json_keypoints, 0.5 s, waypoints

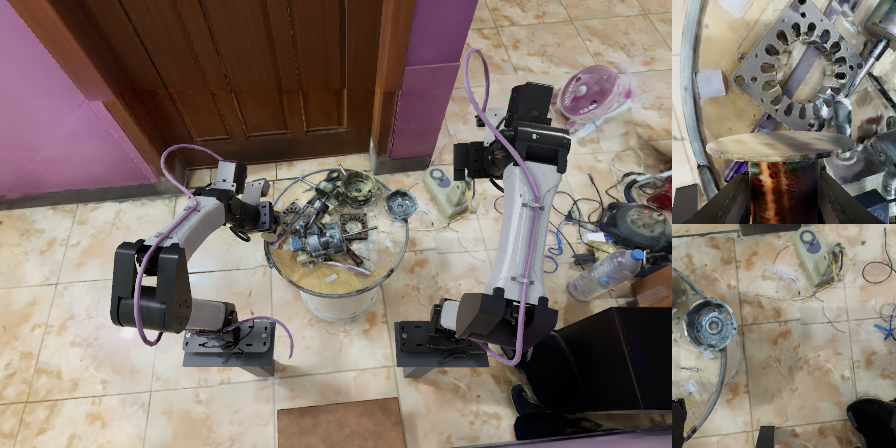R 278 -301 320, 49 -3 -87, -1 -100 3, 90. L 267 159 93, 25 -38 -89, -6 -92 38, 28. Camera -181 -27 968, 45 2 -89, 0 -100 -2
{"right": {"points": [219.1, -297.1, 424.5, 278.8, -245.9, 318.7, 277.7, -355.4, 321.7]}, "left": {"points": [237.0, 204.7, 199.2, 265.7, 136.7, 101.6, 268.8, 180.8, 83.5]}}

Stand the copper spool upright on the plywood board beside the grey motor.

{"right": {"points": [219.0, -297.1, 424.5, 278.8, -245.8, 318.7, 277.7, -355.4, 321.7]}, "left": {"points": [230.2, 230.7, 211.2, 244.2, 157.6, 116.5, 238.4, 173.4, 105.6]}}
